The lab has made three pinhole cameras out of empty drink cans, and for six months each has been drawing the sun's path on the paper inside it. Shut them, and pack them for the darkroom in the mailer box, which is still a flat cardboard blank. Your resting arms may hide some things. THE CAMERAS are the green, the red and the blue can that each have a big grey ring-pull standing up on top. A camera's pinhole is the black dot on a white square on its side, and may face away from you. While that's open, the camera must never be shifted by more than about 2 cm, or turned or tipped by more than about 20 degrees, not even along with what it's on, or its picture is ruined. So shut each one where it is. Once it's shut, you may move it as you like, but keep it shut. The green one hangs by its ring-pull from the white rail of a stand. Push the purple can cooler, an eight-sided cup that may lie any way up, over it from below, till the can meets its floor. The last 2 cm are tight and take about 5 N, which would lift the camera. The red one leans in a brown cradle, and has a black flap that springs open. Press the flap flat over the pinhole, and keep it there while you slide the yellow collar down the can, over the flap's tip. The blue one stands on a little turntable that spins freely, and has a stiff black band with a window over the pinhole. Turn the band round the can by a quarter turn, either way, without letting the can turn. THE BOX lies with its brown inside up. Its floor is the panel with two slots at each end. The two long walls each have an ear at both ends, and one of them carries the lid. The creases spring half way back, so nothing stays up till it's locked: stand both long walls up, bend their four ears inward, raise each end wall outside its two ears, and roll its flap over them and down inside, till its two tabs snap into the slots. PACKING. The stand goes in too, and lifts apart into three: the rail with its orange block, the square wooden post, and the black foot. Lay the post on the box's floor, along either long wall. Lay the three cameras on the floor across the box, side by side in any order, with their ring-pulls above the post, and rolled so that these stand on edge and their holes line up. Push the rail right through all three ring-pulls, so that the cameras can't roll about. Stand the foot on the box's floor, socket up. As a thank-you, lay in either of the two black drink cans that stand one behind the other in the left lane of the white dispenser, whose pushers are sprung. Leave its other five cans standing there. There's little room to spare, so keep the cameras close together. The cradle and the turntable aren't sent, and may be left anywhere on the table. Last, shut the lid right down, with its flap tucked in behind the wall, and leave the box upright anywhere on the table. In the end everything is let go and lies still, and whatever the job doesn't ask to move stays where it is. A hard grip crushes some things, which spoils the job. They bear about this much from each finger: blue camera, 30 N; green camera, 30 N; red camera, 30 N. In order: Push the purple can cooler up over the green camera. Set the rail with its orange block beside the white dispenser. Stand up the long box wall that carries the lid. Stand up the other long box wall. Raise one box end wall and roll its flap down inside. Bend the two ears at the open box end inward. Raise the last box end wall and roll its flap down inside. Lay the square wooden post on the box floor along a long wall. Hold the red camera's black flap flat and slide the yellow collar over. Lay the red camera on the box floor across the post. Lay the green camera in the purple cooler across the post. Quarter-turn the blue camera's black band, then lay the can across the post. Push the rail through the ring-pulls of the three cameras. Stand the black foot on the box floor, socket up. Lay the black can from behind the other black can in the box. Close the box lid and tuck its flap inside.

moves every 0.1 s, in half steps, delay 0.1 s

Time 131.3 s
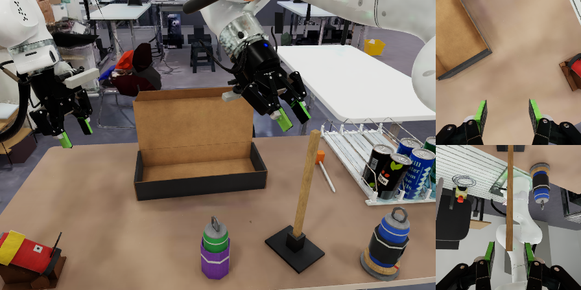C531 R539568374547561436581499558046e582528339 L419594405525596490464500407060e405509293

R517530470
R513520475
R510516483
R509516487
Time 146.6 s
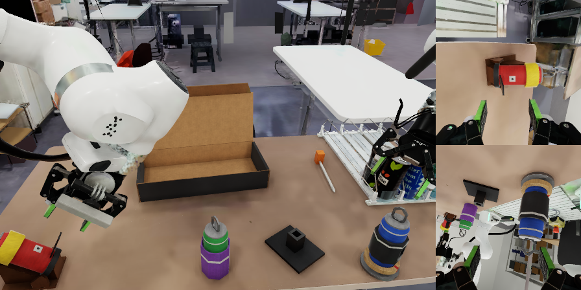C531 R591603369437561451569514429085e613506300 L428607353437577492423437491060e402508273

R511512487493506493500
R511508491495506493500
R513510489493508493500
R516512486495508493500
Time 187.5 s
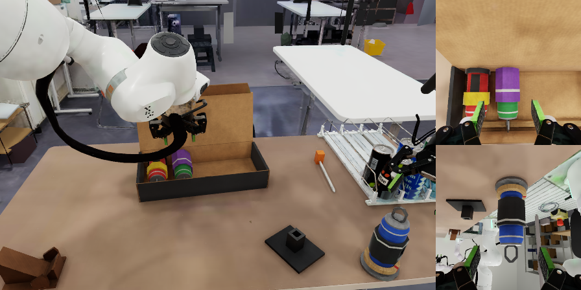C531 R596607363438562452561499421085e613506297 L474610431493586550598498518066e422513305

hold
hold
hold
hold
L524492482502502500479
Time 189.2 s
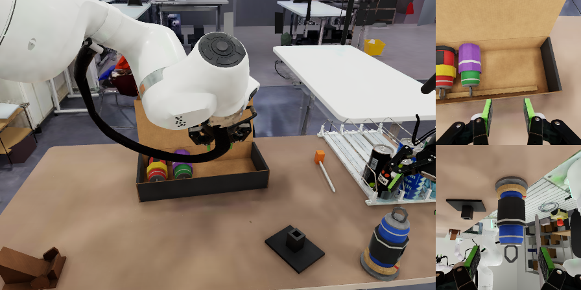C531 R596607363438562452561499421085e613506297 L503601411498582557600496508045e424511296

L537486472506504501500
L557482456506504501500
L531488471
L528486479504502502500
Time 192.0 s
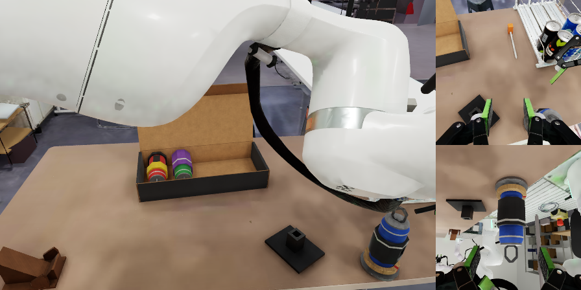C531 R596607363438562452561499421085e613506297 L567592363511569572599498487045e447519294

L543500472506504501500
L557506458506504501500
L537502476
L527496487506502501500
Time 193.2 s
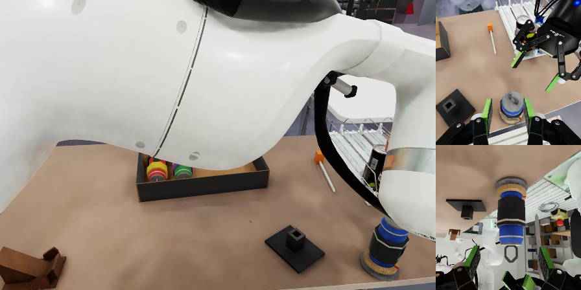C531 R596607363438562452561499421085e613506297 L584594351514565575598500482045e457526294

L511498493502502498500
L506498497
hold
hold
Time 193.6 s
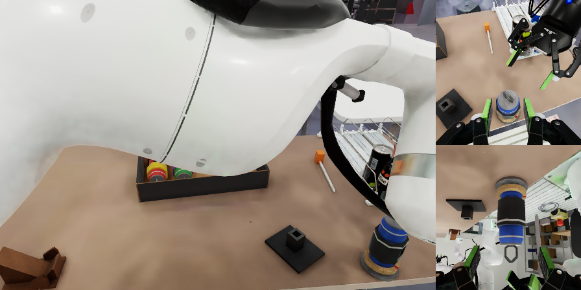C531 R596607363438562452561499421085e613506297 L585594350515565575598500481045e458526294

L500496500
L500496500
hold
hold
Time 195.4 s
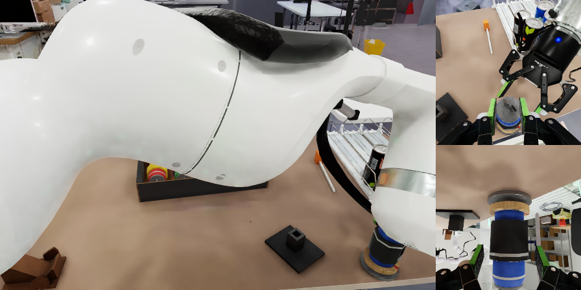C531 R588622356434554448562499422075e614507304 L586603357514564576598500481033e462530296

R489508493 L505508507
R489508493 L505508507
R489508493 L505508507
R492504497 L504506504
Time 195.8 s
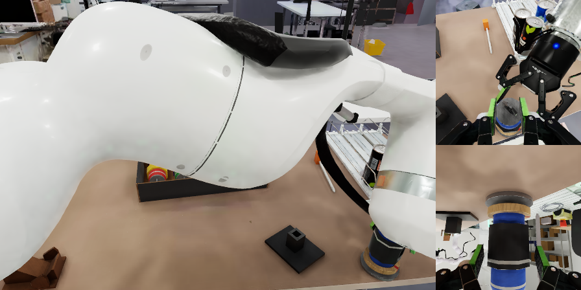C531 R586623354434554448562499421075e614506303 L586605358514564576598500481033e462531297

R496502500 L504502502
hold
hold
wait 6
R500500500500500500482 L500500500500500500490
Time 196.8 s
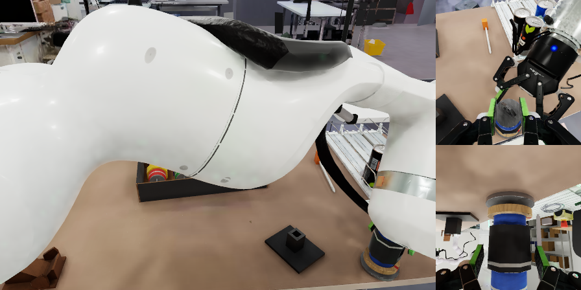C531 R586624354434555448562500421074e614506303 L587605358515564576598500481032e463531297

R500500500500500500482 L500500500500500500490
R500500500500500500485 L500500498500500500492
hold
hold
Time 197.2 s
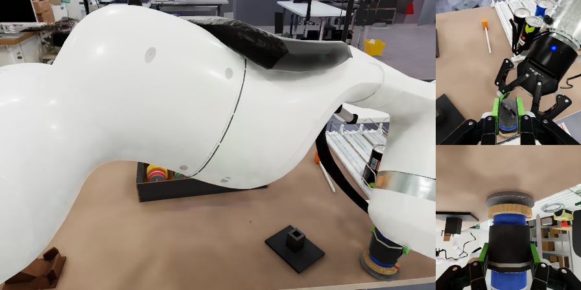C531 R586624354434555448562500421058e614507304 L587605358515564576598500481022e463531297

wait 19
R500500500500486500500
R502500498500472500500
R502500500498464500500
R502500500498466502500
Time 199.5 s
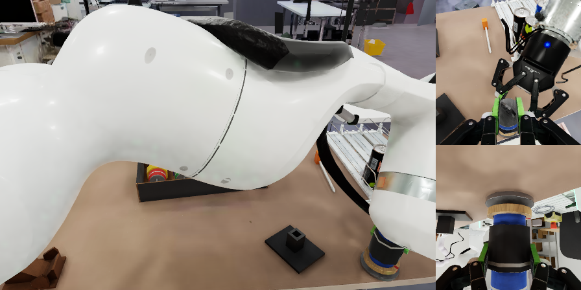C531 R586624354444555438574500433058e614507307 L587605358514564576598500481022e463531297

R502500500498480502500
hold
hold
hold
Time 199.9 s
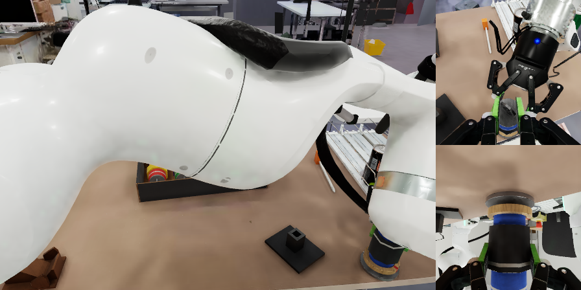C531 R586624354449554433579500439058e614508312 L587605358515564576598500481022e463531297

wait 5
R502500500500484500500
R502500500500470500500
R502500500498462498500 L498500504
R502500500498464500500
R504500500500464500500
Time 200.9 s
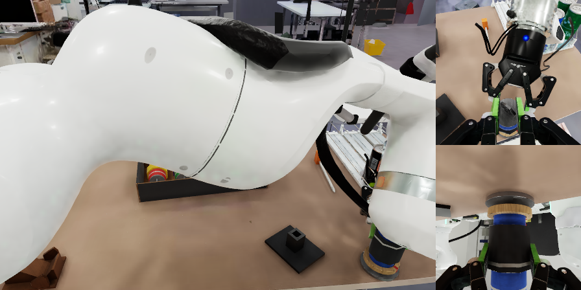C531 R586624354467554423592500460058e613509317 L587605358515564576598500481022e463531297

R504500498500462500500
R504500498500464500500
R504500498498464500500
R504500498498464500500
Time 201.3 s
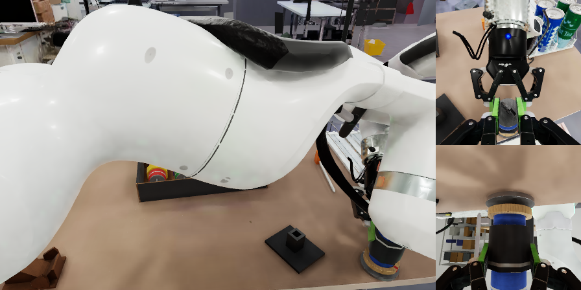C531 R587624353488554417599500486058e610511321 L587605358515564576598500481022e463531297

R506500501498462498500
R506500499500464498500
R506500501500464500500
R506500501498464500500
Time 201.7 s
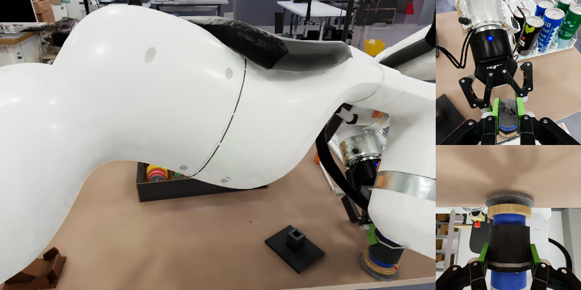C531 R587624354514555417599500517058e607512324 L587605358515564576598500481022e463531297

R506500501498464498500
R506500501498464498500
R506500499500464500500
R506500501500464500500
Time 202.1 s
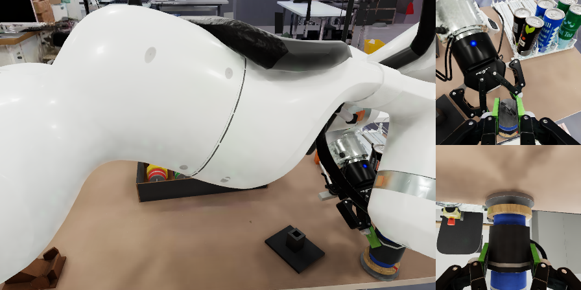C531 R588624354533554423592500540058e604512324 L587605358515564576598500481022e463531297

R506500501500464498500
R506500501500464498500
R506500501500462498500
R506500499500480500500
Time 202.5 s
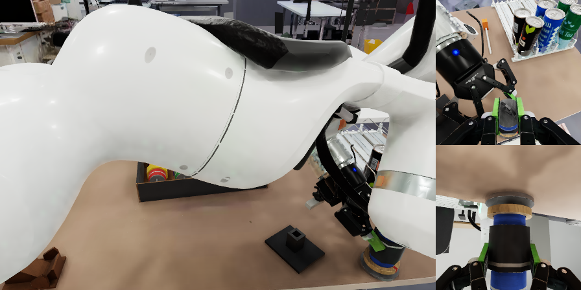C531 R588624354554554435577500564058e601512323 L587605358514564576598500481023e463531297

R506500499
R504500498
R504500500
hold
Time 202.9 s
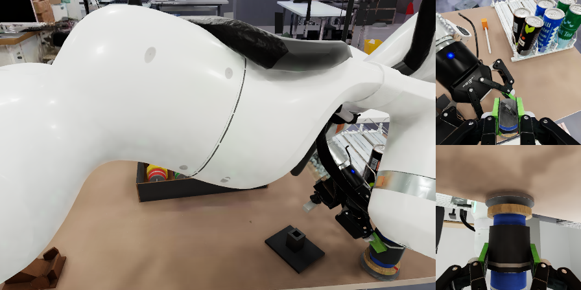C531 R588624354554554436577500564058e601512322 L587605358515564576598500481023e463531297

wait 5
L500500500500500500523
L500500500500500500523
L500500500500500500520
R496500500 L502498498500500500511
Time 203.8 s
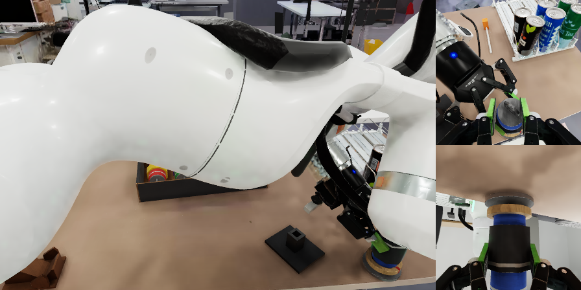C531 R589623354554554436576500564058e601512322 L587606358514564576598500481043e463531297

R496500500
hold
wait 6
L497476486
L495450471
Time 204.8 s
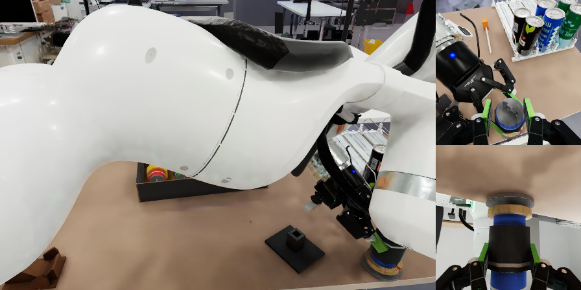C531 R589624354554554436577500564058e601512322 L587604357514564576598500481045e461530296

L477438466500502500500
L465450470
L443480486496502502500
L432492493494504501500
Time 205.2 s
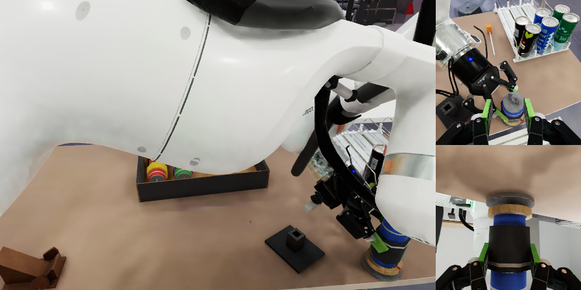C531 R589624354554554436577500564058e601512322 L579594351514565575598501480045e453522292

L424496496494506501500
L450496495496504500500
L454498493496504500500
L444500496496504502500
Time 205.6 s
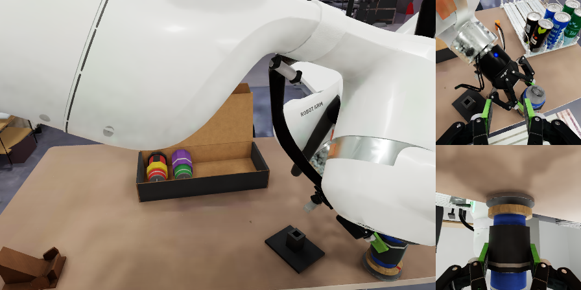C531 R589624354554554436577500564058e601512322 L569593350516567573598501478045e443516289

L422494498494506501500
L448490497
L454496499496504500500
L445502504496504502500
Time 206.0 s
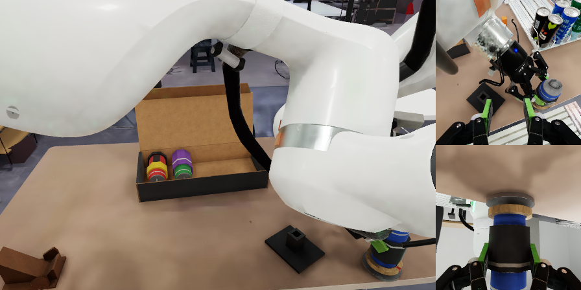C531 R589623354554554436577500564058e601512322 L556591350517570570597502475045e431511284

L425494506494506501500
L450490501496504500500
L455496503494504499500
L447500511494506501500
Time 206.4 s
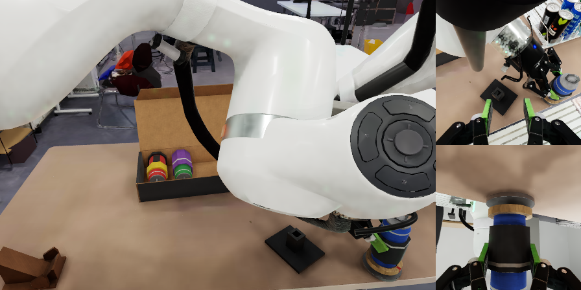C531 R589623354554554436577500564058e601512322 L547590351518572567596501472045e422509280

L424492516492506501500
L449492505496504500500
L455498503494504501500
L447500511494506501500
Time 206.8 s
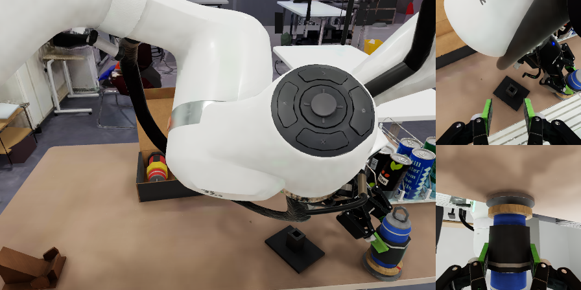C531 R589623354554554436577500564058e601512322 L534588354519575563595502469045e411508274

L424492518492508501500
L449492507496506500500
L457498506494504499500
L449498511494506501500
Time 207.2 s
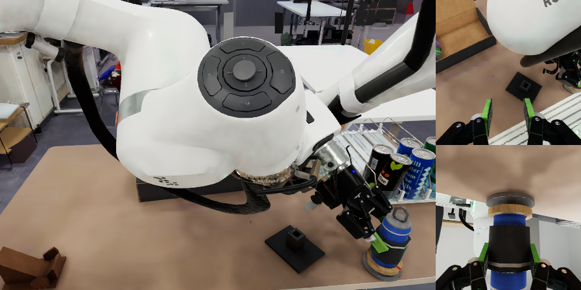C531 R589623354554554436577500564058e601512322 L524587356521577560594501465045e404508271

L430492515492506501500
L451492505494504499500
L468498501496504500500
L469502505496504502500
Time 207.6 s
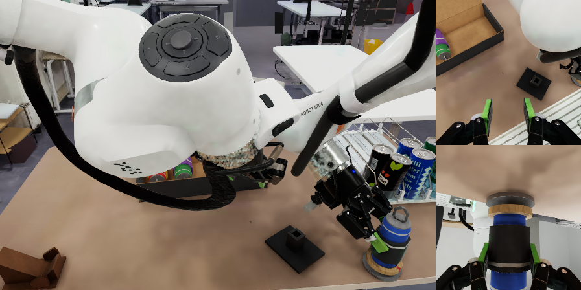C531 R589623354554554436577500564058e601512322 L514585358522580556593501462045e396509268

L461498506
L470496503498502500500
L480500500498502500500
L484500502
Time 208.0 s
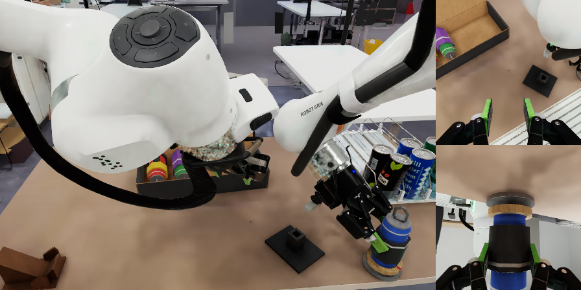C531 R589623354554554436577500564058e601512322 L507585360523581554592501461045e392510267

L484498502498502500500
L482498500
L482500500498502500500
L484500500
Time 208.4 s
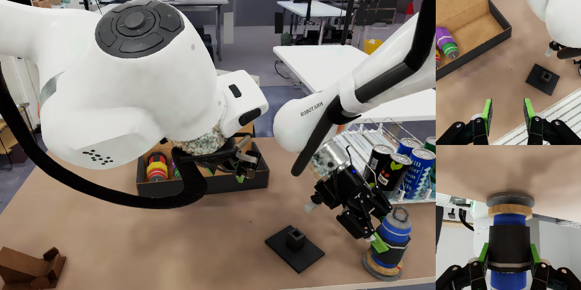C531 R589623354554554436577500564058e601512322 L504584361523582553592501460045e390510266

L490502499
L496502498
hold
hold
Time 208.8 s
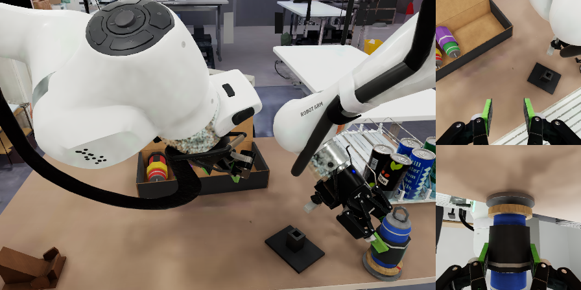C531 R589623354554554436577500564058e601512321 L502584361523582553592500460045e387511265

hold
R500492500 L469502509496498500500
R500482500 L442504520494496501500
R498476502 L427506527494494501500
R498486500 L458504514
R498488500 L462506514498498502500
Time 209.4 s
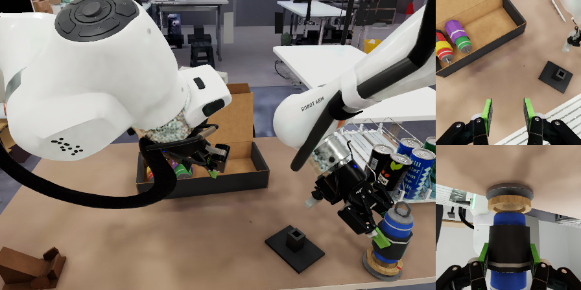C531 R589620354554554436576500564058e601511319 L492585365521584551593499463045e383513263

R500484500 L448504521498496502500
R498476502 L429504529496494502500
R498484500 L456502514
R498484502 L461504512498496502500
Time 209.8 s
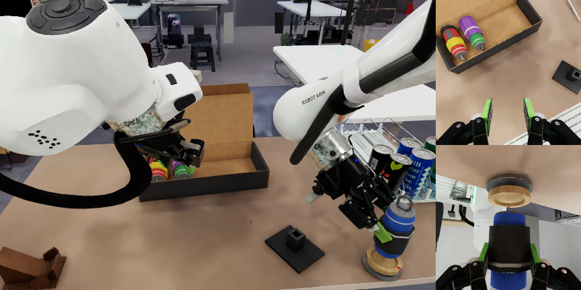C531 R589616354554554436576500564058e601510317 L480586369518585549594499466045e379515260

R500478504 L448506521496494502500
R499468506 L429506529496494502500
R500480504 L456502516
R496484504 L461504512498496502500
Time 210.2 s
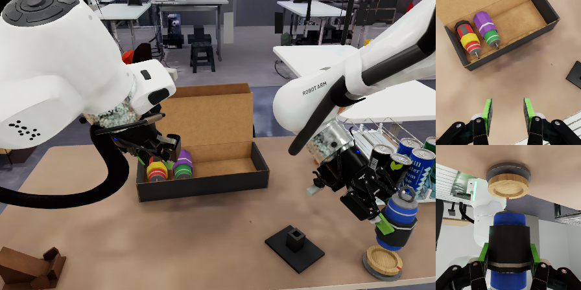C531 R589611355554554436576500564058e602510316 L470587373516586548595499469045e377517258

R495482506 L448506521496494502500
R493474509 L429504529496494502500
R495484506 L456502516
R487488513506502503500 L461504512498496502500
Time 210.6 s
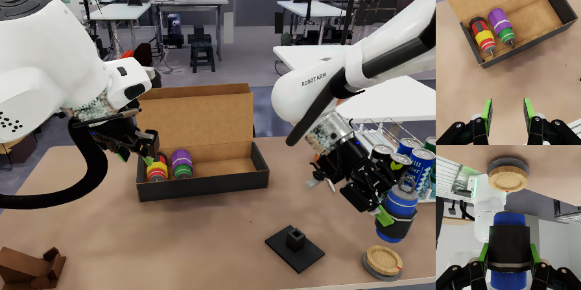C531 R588607357554555436577499564058e602510315 L459588377514588546596499473045e375518256

R476488522512504505500 L448506521496494502500
R467480527515504508500 L426504531496494504500
R480488514508502505500 L456502518
R471498523512504505500 L462502516498496502500
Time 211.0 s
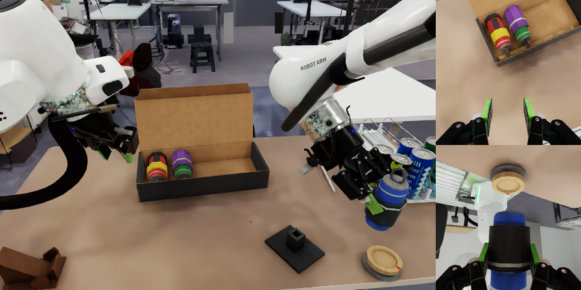C531 R583604361551561440578497563058e602509314 L448589381511589544597499476045e374519255

R456502538517506508500 L449504525496494502500
R441496548523508512500 L430506537496494502500
R465498525511504507500 L462502522
R467502525513504507500 L469504525498496502500
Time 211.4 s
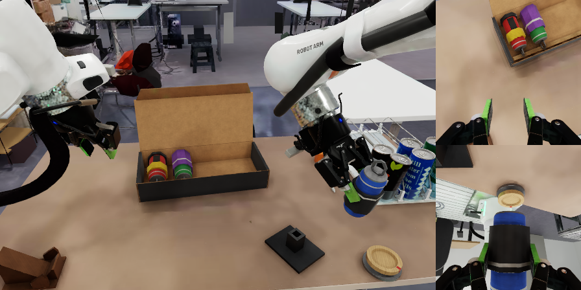C531 R574603369544572447581494559058e601509314 L438590387510590542598499480045e375518257

R456502536519506508500 L458506538496494504500
R441496546523508510500 L440508552494494503500
R446494541521508510500 L452508553494494501500
R447500545521506512500 L460506554494494501500
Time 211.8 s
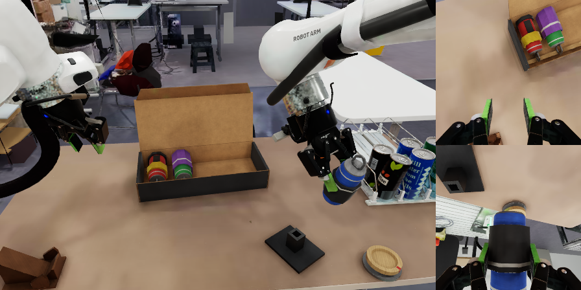C531 R564602377537582456584491554058e601509314 L428592395507592539599500484045e378515261

R447500545521506510500 L462508560494496501500
R467500525514504505500 L476504540
R465502525513504507500 L476504538498498500500
R456500538519506510500 L471506545496494500500
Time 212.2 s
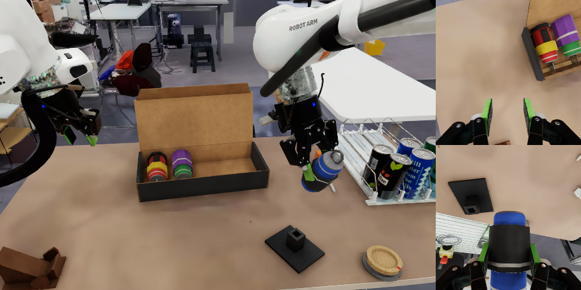C531 R556602384531589466586490550058e601509314 L422593403505593536599500487045e383512270

R445496547523508510500 L457508564494494501500
R467498525512504505500 L479506544
R467504529513504507500 L497500514
R453504543519506510500
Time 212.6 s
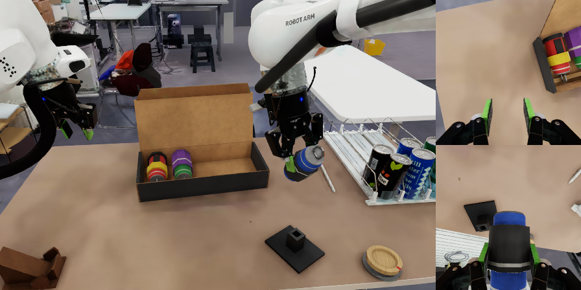C531 R548602391524594476589489545058e600510314 L417594412504594533599500489045e387510276

R443500548523506510500
R445504545521506508500
R447508549523508510500
R447510549523508512500
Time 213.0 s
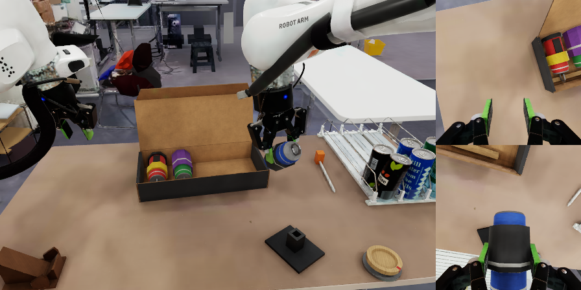C531 R536602401515599492592489539058e599510315 L417594412504594533599500489045e386511276

R447510547523506510500
R447514549523506510500
R445516549523506510500
R469510531511504507500
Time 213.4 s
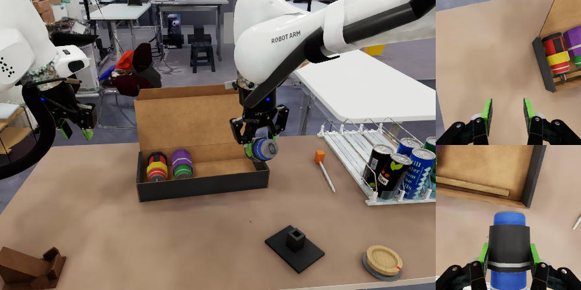C531 R525603411507599509594490533058e598511317 L416594412504594533599500489045e386511276

R469510529514504505500
R456510542519508510500
R441518550523508510500
R467518529512504505500
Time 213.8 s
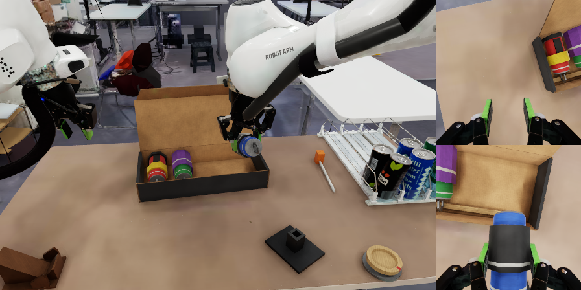C531 R516606418502598520596492528058e596512321 L416594412504594533599500489045e386511276

R470510533514504505500
R458506542519506510500
R441518550525506513500
R466518533513504507500
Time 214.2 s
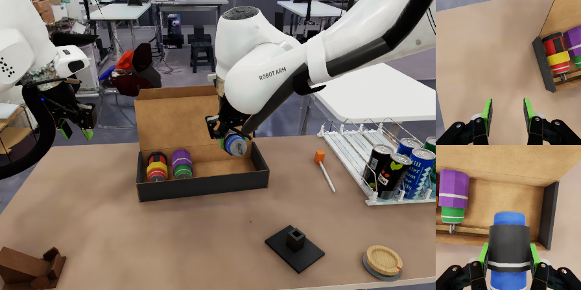C531 R507609427497594534597495523058e593515325 L416594412504594533599500489045e386511276

R470510533514504505500
R460504540519506508500
R448516541521506510500
R465520533513504507500
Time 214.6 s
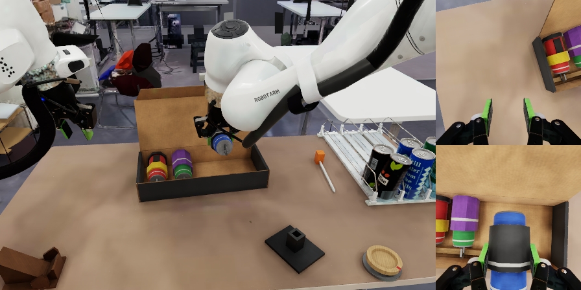C531 R499611434493589545598498520058e590518330 L416594412504594533599500489045e387511276

R479512528510504505500
R482514518508504505500
R483522512508502505500
R487518513506500503500
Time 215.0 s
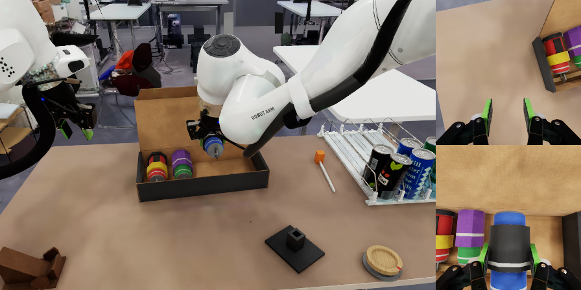C531 R496614437492587549598499518058e587521333 L416594412504594534599500489045e387511276

R491512511504500502500
R489510509504502502500
R489512509
R489512509504502502500
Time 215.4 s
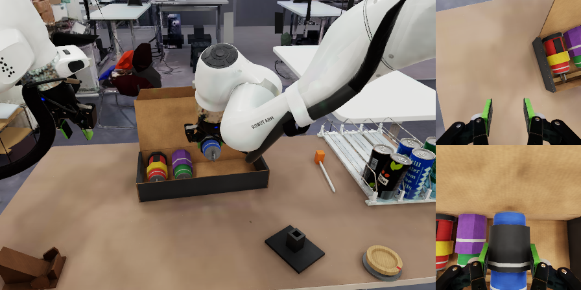C531 R494616439492585552599499517058e585523335 L416594412504594534599500489045e387511276

R489512511
R493508507
R496504504
hold
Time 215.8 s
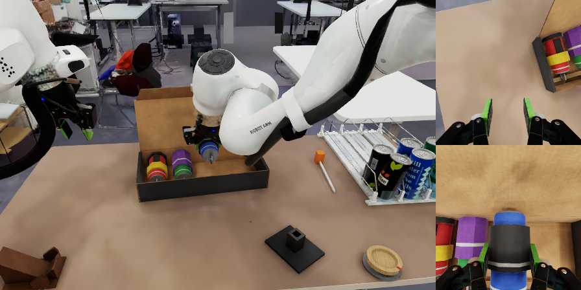C531 R493618440492585553599499517058e584524336 L416594412504594534599500489045e387511276

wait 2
R498530502
R498554502
R498550502
R498532502
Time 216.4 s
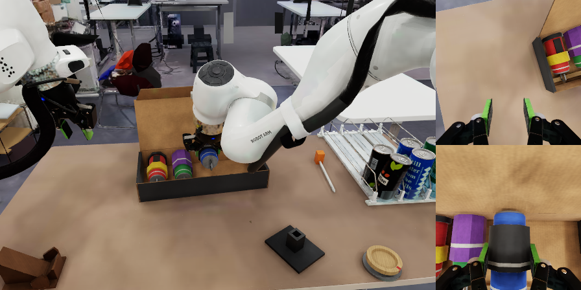C531 R493626440491585552599500517058e583526338 L416594412504594534599500489045e387511276

R500520500
R498530498502498500500
R498528502
R500520504
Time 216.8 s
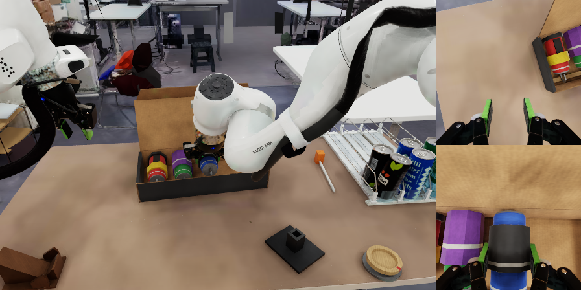C531 R493632440491584553598500518058e581528339 L416594412504594534599500489045e387511276

R498510502
R498508500
R498512502
R500512502
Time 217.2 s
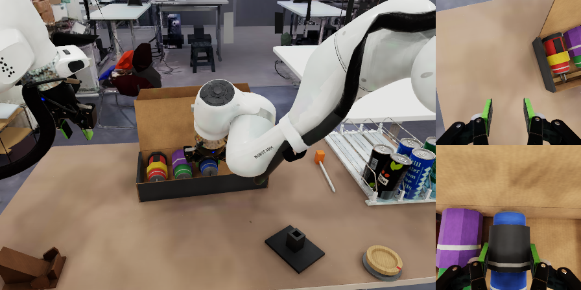C531 R493633440491584553598500517058e581529340 L416594412504594534599500489045e387511276

R498512502
R498510502
R498508500
R498506500
